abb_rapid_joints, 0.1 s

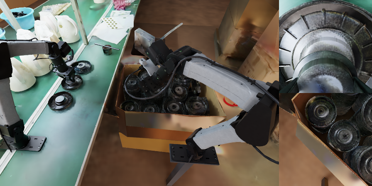R joints 45 72 70 -60 1 0, 215 -192 203, 34 32 -88, 69 -72 1, 98. L joints -13 116 88 -56 -1 3, 398 312 49, 11 -1 -99, -27 -96 -2, 47. Camera -230 -170 672, 65 4 -76, 6 -100 0
T_ROB_R: MoveAbsJ [44.7,71.9,70.1,-60.2,0.6,0.2], vmax, fine, tool0;
T_ROB_R: g_MoveTo 97.9;
T_ROB_L: MoveAbsJ [-12.7,115.9,88.3,-55.9,-0.8,2.9], vmax, fine, tool0;
T_ROB_L: g_MoveTo 46.7;

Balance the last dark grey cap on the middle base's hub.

T_ROB_R: g_MoveTo 97.8;
T_ROB_L: MoveAbsJ [-12.9,115.8,88.5,-55.1,-0.1,3.2], vmax, fine, tool0;
T_ROB_L: g_MoveTo 34.9;
